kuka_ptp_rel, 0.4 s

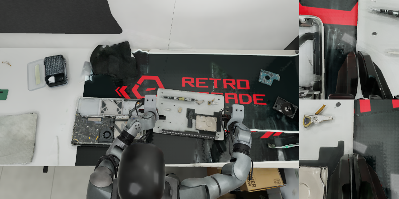R joints -38 -60 17 41 59 36 27, 337 -350 13, 66 11 -75, -6 -98 -19, 4. L joints -54 3 -22 18 -70 47 57, 357 -29 14, 58 -20 -79, -5 -98 21, 4. Camera 13 -2 1025, 36 0 -93, 3 -100 1

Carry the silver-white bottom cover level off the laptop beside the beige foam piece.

R: PTP_REL {A1 -0.03, A2 0.01, A3 -0.03, A4 0.60, A5 -0.01, A6 -0.04, A7 0.25}
R: GRIP(16.3)
L: PTP_REL {A1 -0.15, A2 -0.03, A3 -0.20, A4 0.13, A5 0.29, A6 -0.06, A7 -0.38}
L: GRIP(16.4)
